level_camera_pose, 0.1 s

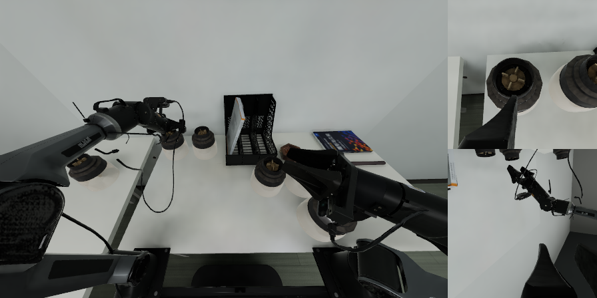R 120 191 143, -84 0 54, -54 -13 -83, 35. L -235 328 435, 2 75 66, 100 1 -4, 99. Camera 539, -2 73 68, 100 3 0
R530548286416500554446487417035 L441582359502575566600501496099

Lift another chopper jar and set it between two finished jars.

R530548286416500554446487417036 L428584366495573568600501506099
